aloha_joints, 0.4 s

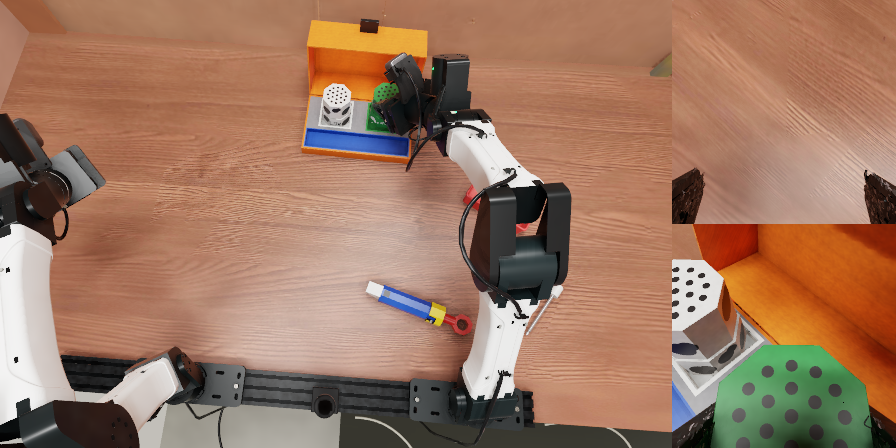R joints 10 129 95 -9 -26 -23, 570 -84 95, 59 53 -61, 68 -73 1, 56. L joints 29 75 66 -43 -7 -8, 295 437 219, 49 41 -77, 64 -77 0, 75. Camera 56 -8 814, 32 2 -95, 7 -100 1
[0.505, 1.310, 1.155, -0.753, -0.130, -0.147, 0.80, 0.175, 2.249, 1.661, -0.151, -0.455, -0.393, 0.60]

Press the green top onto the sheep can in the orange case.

[0.505, 1.310, 1.155, -0.753, -0.130, -0.147, 0.81, 0.175, 2.273, 1.657, -0.151, -0.464, -0.398, 0.52]
